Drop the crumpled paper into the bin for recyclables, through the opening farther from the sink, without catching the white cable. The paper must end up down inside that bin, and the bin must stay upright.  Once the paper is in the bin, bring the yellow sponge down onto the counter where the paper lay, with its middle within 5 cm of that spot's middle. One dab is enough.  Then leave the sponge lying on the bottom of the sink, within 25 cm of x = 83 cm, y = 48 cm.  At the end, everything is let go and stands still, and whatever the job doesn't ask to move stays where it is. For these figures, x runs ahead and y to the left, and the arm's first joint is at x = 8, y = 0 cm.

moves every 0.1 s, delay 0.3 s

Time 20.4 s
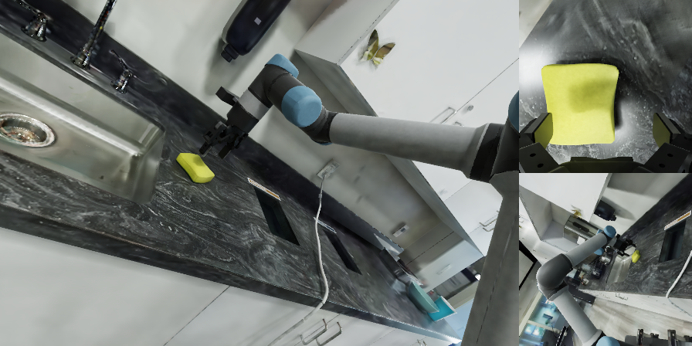C516 R507560403500600500552500585085

R499503497
R499502498
R500502498
hold
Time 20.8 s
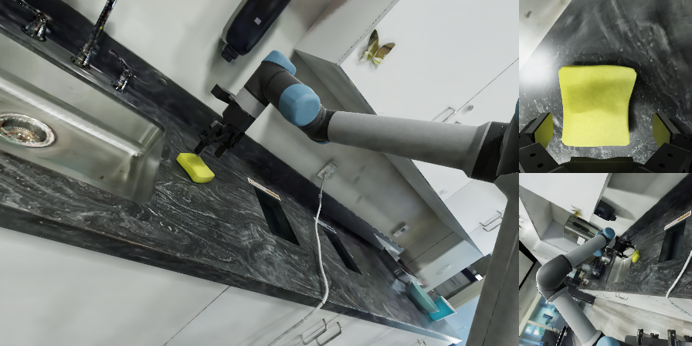C516 R506560401500600500551500586085

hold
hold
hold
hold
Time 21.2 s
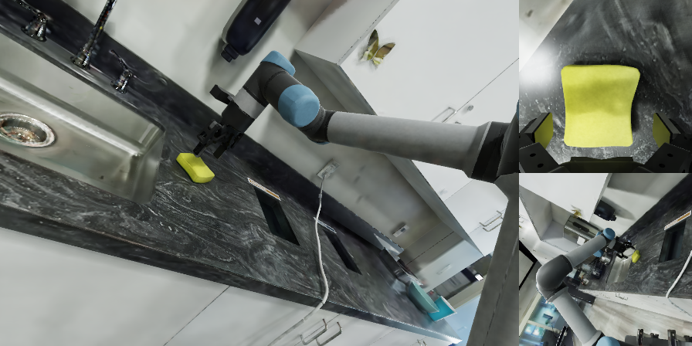C516 R506560401500600500551500586085

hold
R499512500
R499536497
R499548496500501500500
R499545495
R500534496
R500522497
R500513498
